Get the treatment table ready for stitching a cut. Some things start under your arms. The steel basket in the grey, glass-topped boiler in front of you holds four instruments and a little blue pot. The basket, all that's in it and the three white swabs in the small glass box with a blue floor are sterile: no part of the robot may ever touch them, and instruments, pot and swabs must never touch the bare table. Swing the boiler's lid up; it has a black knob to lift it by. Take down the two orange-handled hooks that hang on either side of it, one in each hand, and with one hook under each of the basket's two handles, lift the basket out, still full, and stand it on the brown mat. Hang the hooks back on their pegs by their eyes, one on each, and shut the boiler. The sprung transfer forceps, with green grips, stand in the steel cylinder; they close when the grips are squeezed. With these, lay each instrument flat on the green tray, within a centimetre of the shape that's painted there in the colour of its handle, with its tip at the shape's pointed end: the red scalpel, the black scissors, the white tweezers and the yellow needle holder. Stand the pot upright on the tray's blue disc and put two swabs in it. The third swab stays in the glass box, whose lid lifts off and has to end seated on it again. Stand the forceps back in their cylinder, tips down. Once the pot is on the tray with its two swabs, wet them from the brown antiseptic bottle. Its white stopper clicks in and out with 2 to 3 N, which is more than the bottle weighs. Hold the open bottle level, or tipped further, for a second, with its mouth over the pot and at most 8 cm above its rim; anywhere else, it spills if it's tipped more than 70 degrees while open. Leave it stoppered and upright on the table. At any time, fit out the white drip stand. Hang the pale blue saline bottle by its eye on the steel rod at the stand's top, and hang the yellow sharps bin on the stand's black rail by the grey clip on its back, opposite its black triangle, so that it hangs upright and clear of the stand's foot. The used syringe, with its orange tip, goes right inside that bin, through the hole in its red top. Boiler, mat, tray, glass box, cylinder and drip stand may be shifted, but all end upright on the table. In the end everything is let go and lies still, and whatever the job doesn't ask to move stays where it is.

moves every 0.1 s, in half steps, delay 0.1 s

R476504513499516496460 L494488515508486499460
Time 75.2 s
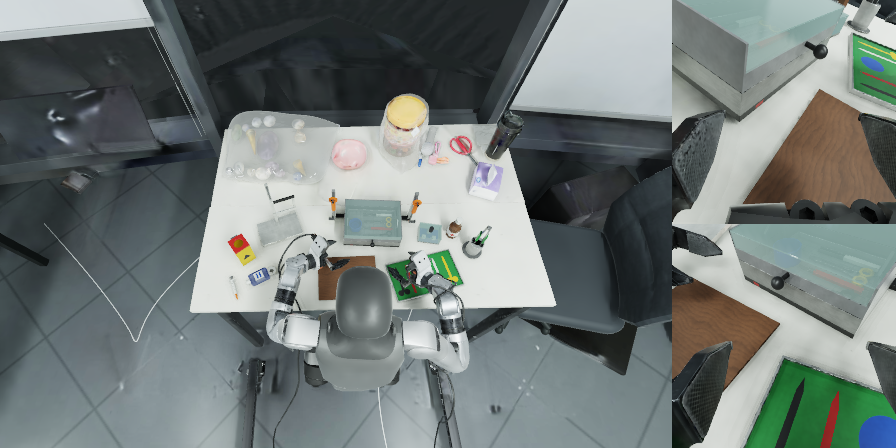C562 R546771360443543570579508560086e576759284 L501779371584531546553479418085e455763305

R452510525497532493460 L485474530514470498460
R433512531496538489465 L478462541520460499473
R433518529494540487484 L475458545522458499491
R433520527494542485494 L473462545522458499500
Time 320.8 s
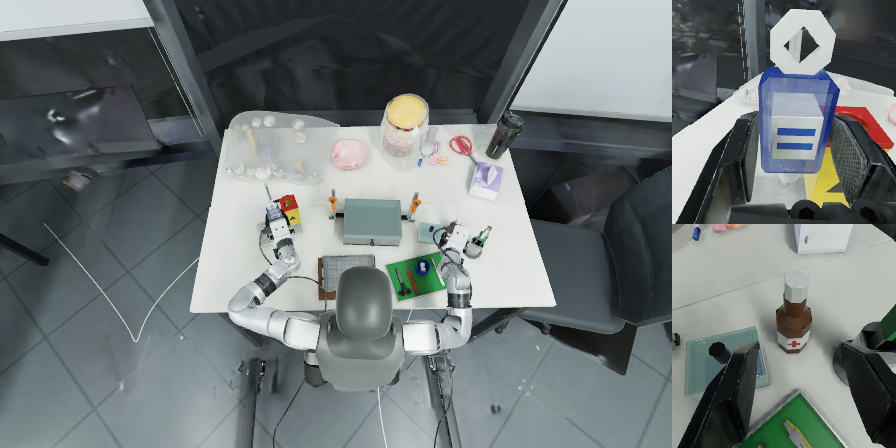C562 R594767381536547580591500459051e580754300 L446746390463503593593499537040e434737311

L504486503506502499490
L502486502
L500486502
L500488502
L500492500
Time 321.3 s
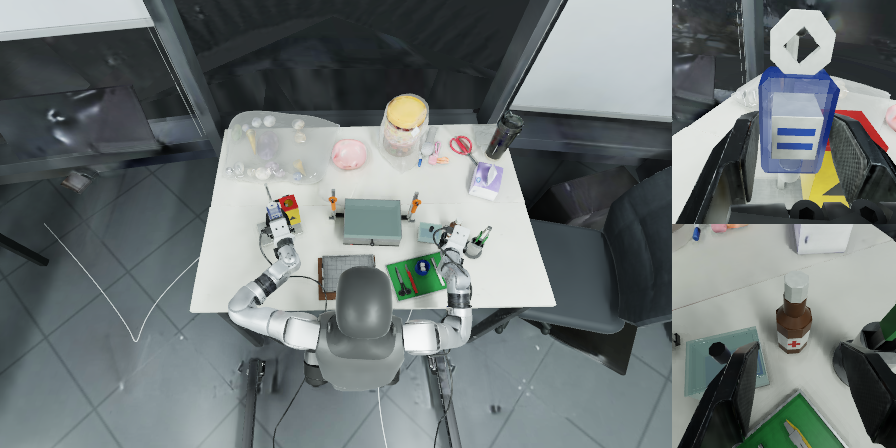C562 R594767381536547580591500459051e580754300 L447745390464501593593498536040e435737311

hold
hold
hold
hold
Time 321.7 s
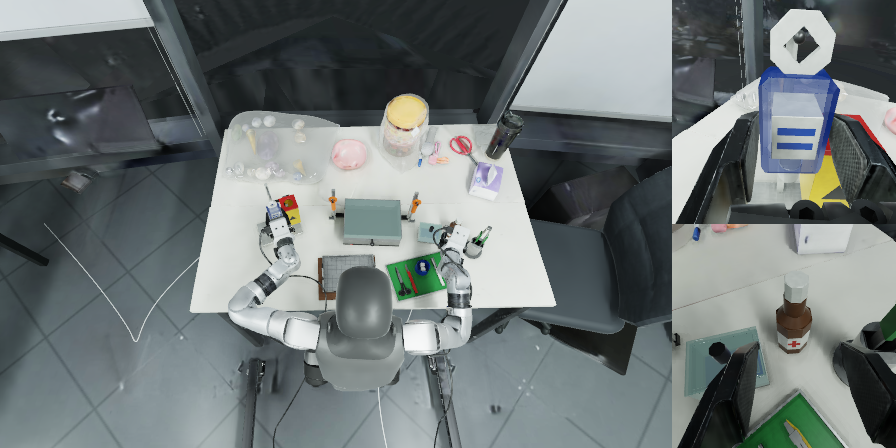C562 R594767381536547580591500459051e580754300 L447744391464500593593498536040e435737311

hold
L497500508
L496500516499498504490
L491500523
L492506525
L490510525
L492510525
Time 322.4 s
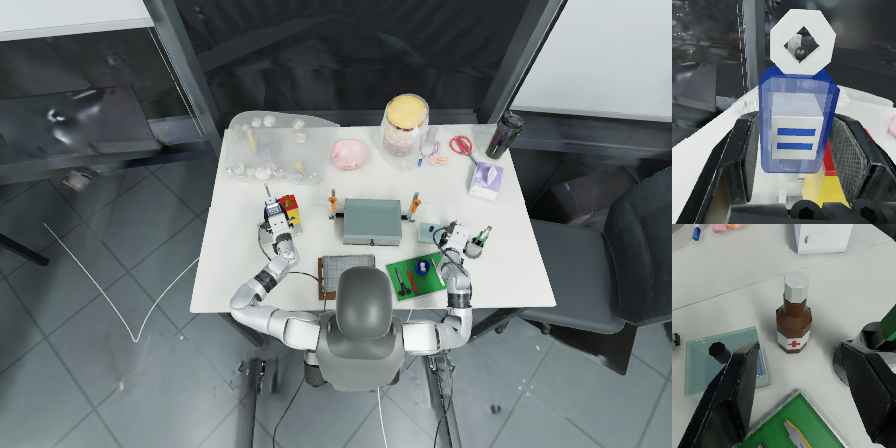C562 R594767381536547580591500459051e580754300 L445743394463498593593499537040e435737313

L490510525
L491508523
L493510521
L493510517
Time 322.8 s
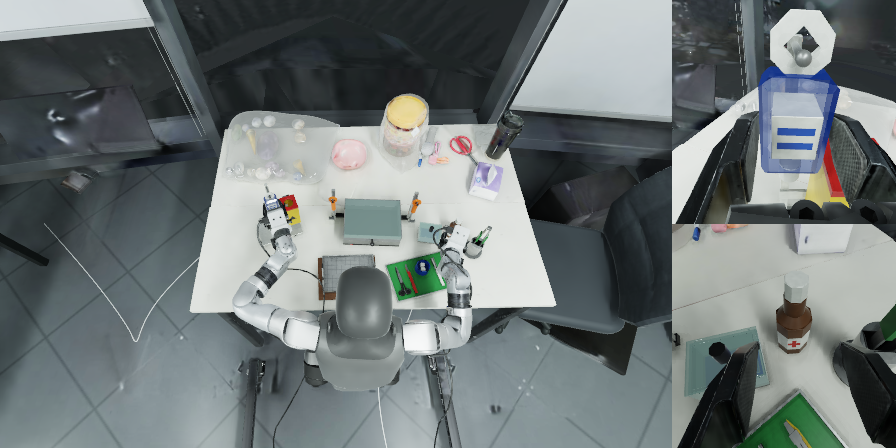C562 R594767381536547580591500459051e580754300 L444743398463498593593500537040e437738315

L496508516
L499514510
L501518506
L503516505
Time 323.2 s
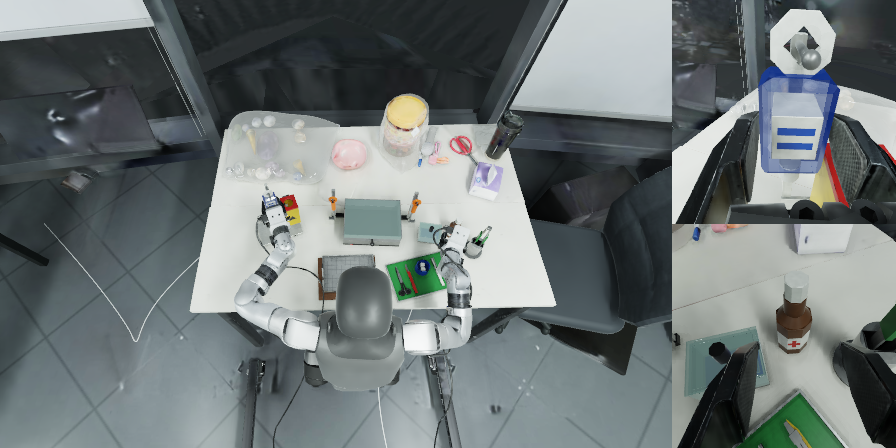C562 R594767381536547580591500459051e580754300 L443744400463499593593500537040e438738316

L504510503
L504508501
L504506501
L504506501
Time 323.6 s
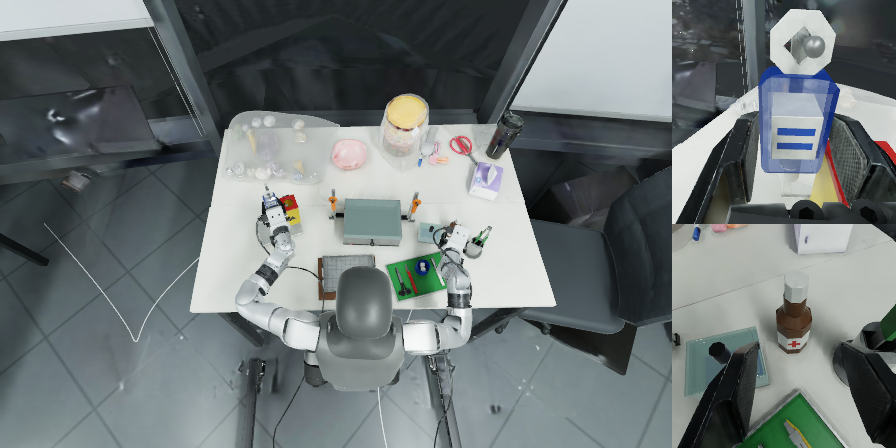C562 R594767381536547580591500459051e580754300 L443745400463499593593500537040e438739316

L504506501
L502506500
L502504500
hold
hold
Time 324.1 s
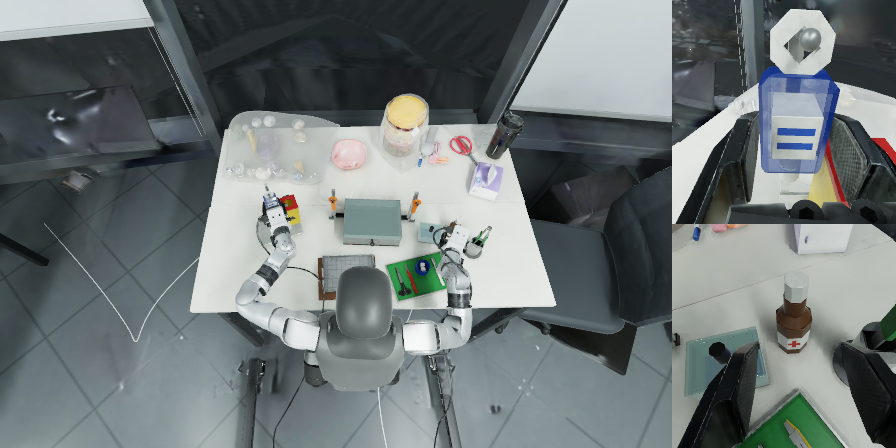C562 R594767381536547580591500459051e580754300 L443746400463500593593500537040e438739316

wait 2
L500500500500500500525
L500500500500500498525
L500502500500500500519
hold
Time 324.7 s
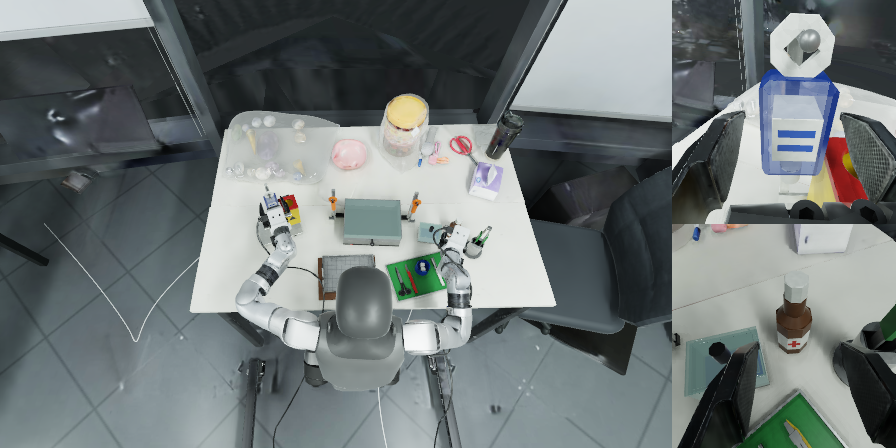C562 R594767381536547580591500459051e580754300 L443745400463499593593499537062e438739316

hold
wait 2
L510502471
L522502445
L531496430
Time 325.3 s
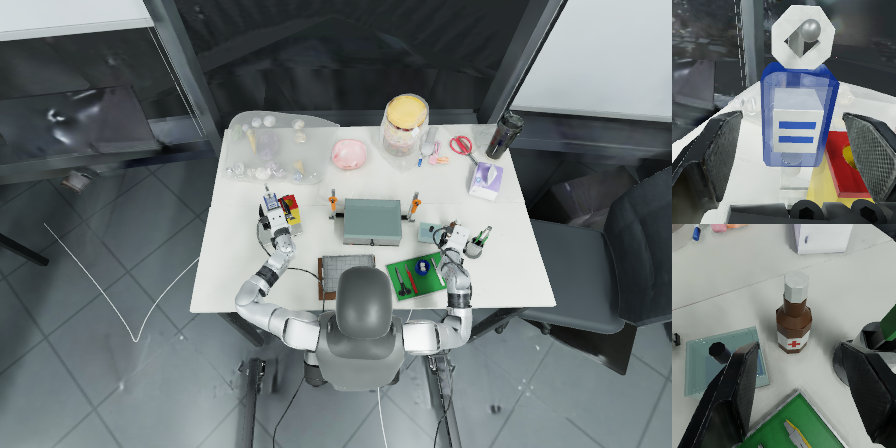C562 R594767381536547580591500459051e580754300 L444746398463500593593500537064e437739315

L527492451
L520494458
L516498462
L514500460
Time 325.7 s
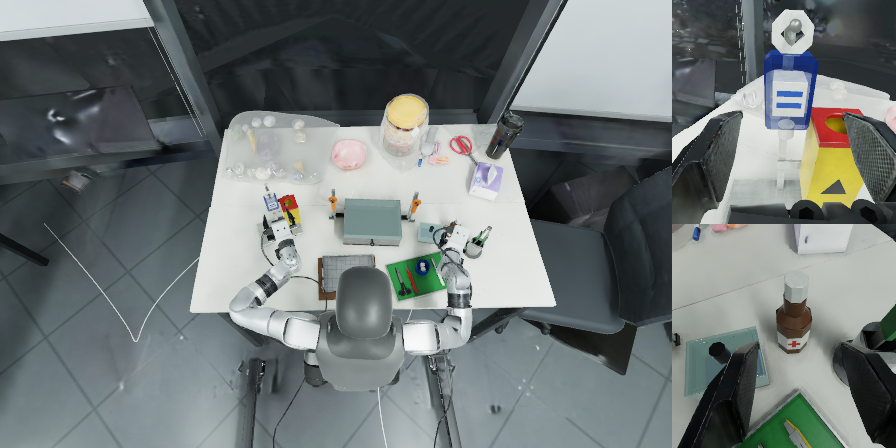C562 R594767381536547580591500459051e580754300 L448746389464500593593499536064e435738311

L515498468500502500500
L510500473
L509502477
L507502479
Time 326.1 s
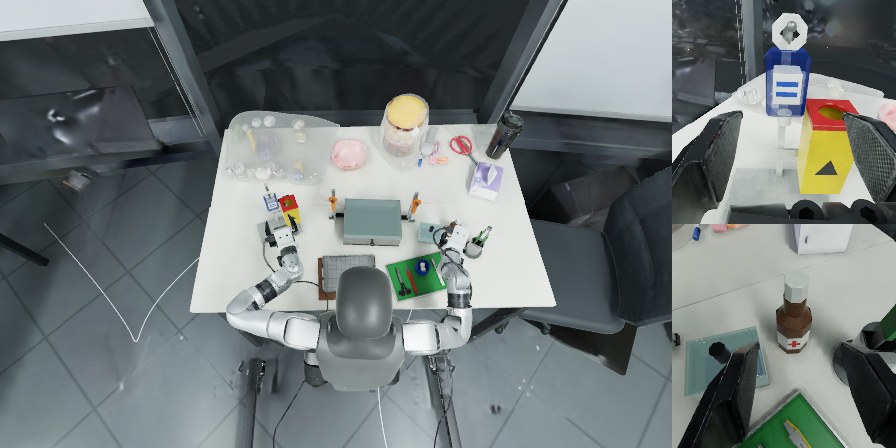C562 R594767381536547580591500459051e580754300 L450745384464499593593499536064e434737308

L507502481
L505502481
L505504482
L502504488
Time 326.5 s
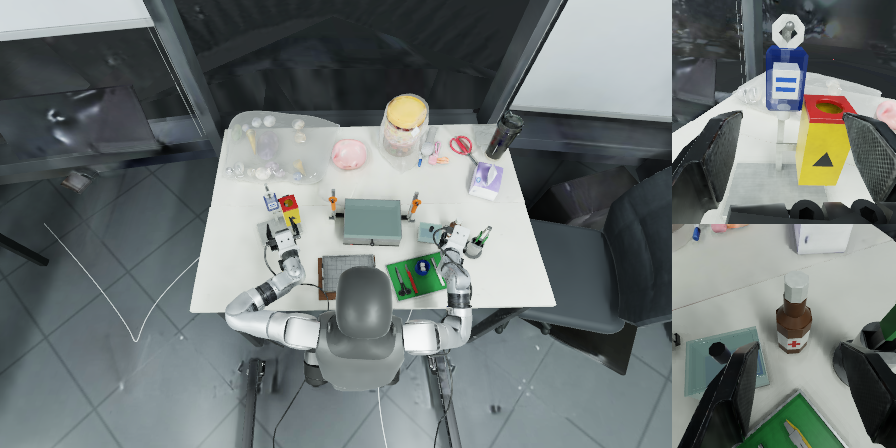C562 R594767381536547580591500459051e580754300 L451745381464499593593498536064e433737307

L501504492
L499504496
L499504496
L499504496
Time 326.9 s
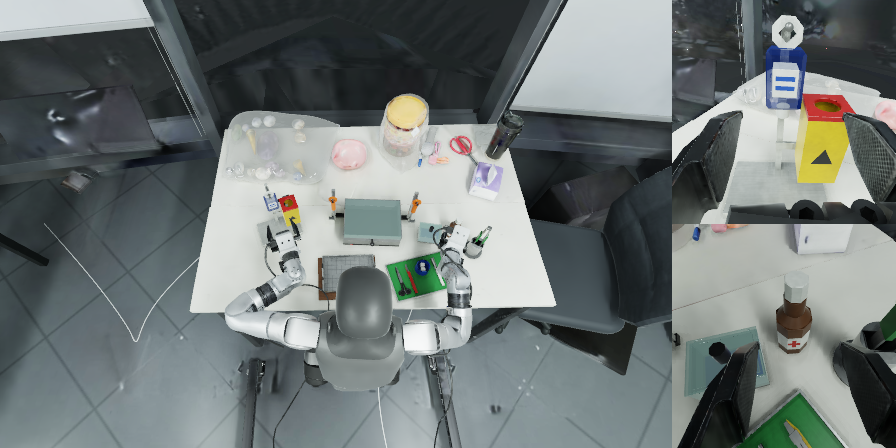C562 R594767381536547580591500459051e580754300 L452745380464499593593498536064e433737307

L499504496
L500504498
hold
hold
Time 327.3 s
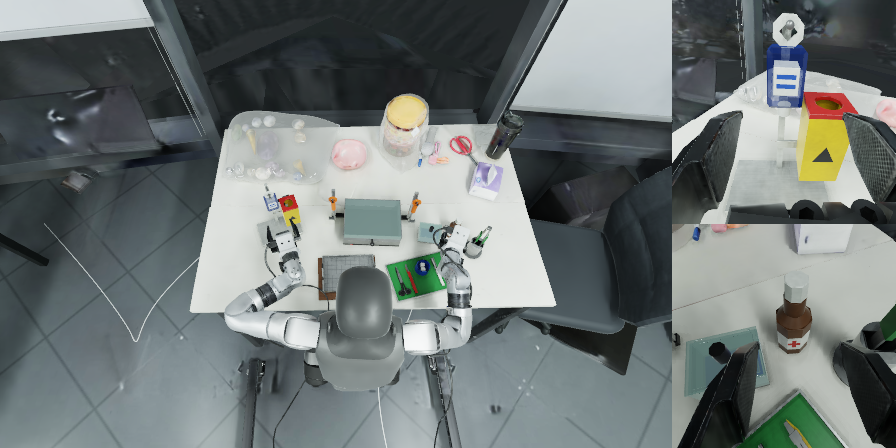C562 R594767381536547580591500459051e580754300 L452745380464499593593499536064e433737307

hold
hold
hold
hold
